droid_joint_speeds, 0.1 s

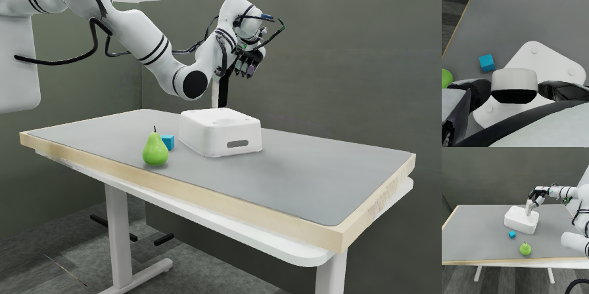R joints 42 -65 -64 86 47 -75 -6, 504 -1 224, 2 75 -66, 100 -3 -1, 52, tips -10 29 156, -10 107 163, -17 65 85, -34 67 76, -52 69 66. Camera -564 -546 347, 85 44 -28, 46 -89 0

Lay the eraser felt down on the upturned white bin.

[-0.04, -0.17, 0.08, -0.22, 0.09, 0.21, -0.04, 0.94, 0.000, 0.000, 0.000, 0.000, 0.000, 0.000, 0.000, 0.000, 0.000, 0.000, 0.000, 0.000, 0.000, 0.000, 0.000]
